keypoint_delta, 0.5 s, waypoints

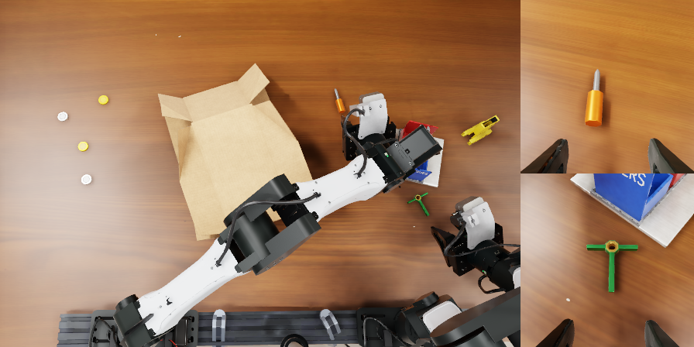R 367 850 158, -32 71 63, 90 2 44, 45. L 206 853 392, -18 51 84, 97 -3 23, 51. Camera 896, 0 95 30, 100 0 0

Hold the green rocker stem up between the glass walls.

R501499501498499499506499503 L481517534494500500503496503
